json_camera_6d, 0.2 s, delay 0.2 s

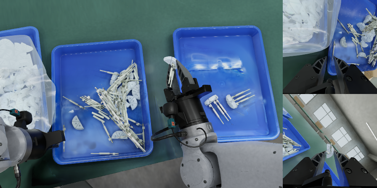R 78 -66 827, -25 -93 26, 64 -36 -68, 19. L -214 127 867, 25 12 96, 93 -29 -20, 20. Camera 887, 0 -36 -93
{"right": {"position": [0.078, -0.066, 0.827], "rotation": [-0.728, -0.002, -0.685, 0.640, -0.361, -0.679], "gripper": 0.019}, "left": {"position": [-0.214, 0.127, 0.867], "rotation": [-0.257, -0.948, 0.188, 0.934, -0.294, -0.202], "gripper": 0.020}}

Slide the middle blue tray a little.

{"right": {"position": [0.078, -0.066, 0.827], "rotation": [-0.727, -0.002, -0.687, 0.641, -0.361, -0.677], "gripper": 0.000}, "left": {"position": [-0.222, 0.116, 0.830], "rotation": [-0.177, -0.968, 0.180, 0.950, -0.216, -0.227], "gripper": 0.008}}
